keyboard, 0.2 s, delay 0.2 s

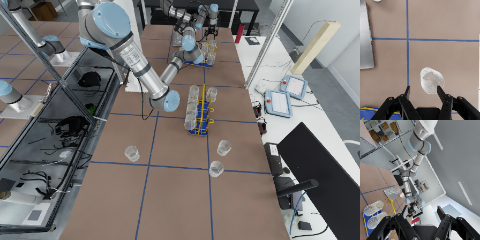R 77 486 1188, 6 1 100, 50 -87 -2, 88. L 352 881 1712, 6 100 0, 100 -6 -8, 80. Camera 1004, 1 82 57, 100 -1 0

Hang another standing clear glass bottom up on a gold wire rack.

R> x1 L> x1
